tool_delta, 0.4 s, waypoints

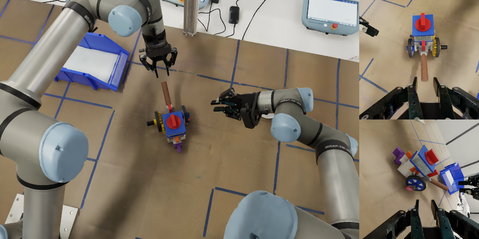R 138 829 322, -81 57 16, -41 -73 55, 29. L -65 794 442, 12 91 -41, -98 3 -22, 38. Camera 972, 0 95 31, 100 0 0

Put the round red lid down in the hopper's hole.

R500500500500500500501 L498501495500500500499
